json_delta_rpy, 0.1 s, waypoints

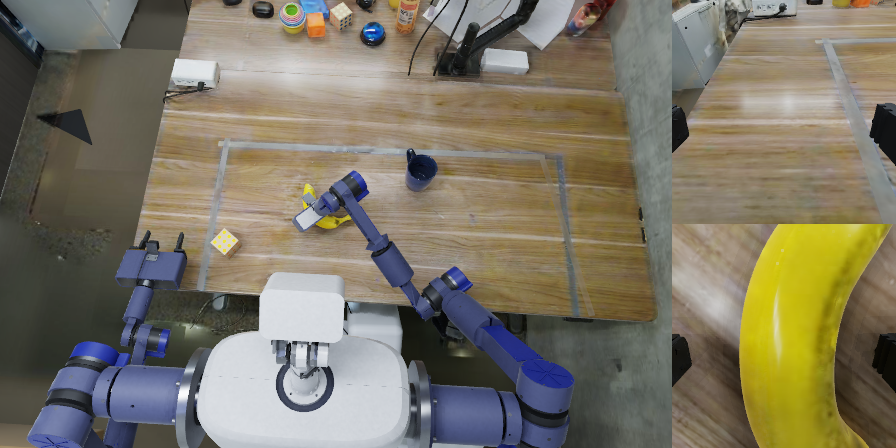R 484 43 26, 22 19 -95, 66 -75 0, 82. L 367 433 103, 93 1 -37, 0 -100 -2, 82. Camera 71 -49 1247, 30 2 -95, 6 -100 0

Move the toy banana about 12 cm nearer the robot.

{"right": {"position": {"x": -0.1, "y": 0.1, "z": -0.8}, "grip": 0.12}, "left": {"position": {"x": 0.0, "y": 0.2, "z": 0.0}, "rotation": {"roll": 0.0, "pitch": 0.0, "yaw": 0.1}}}
